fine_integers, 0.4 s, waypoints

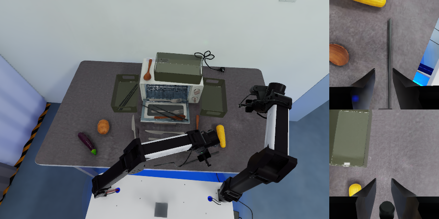R 390 -421 208, 49 0 -87, -2 -100 0, 24. L 191 -190 70, 11 -30 -95, -93 -38 1, 29. Camera -90 8 939, 52 0 -85, 4 -100 2
39005,-42092,20793,30407,-266,7874,2384,19141,-19048,7011,24320,-16273,3900,2903

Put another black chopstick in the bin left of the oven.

38993,-42075,20789,30411,-283,7857,2412,18311,-20233,6257,24242,-16673,3836,3014
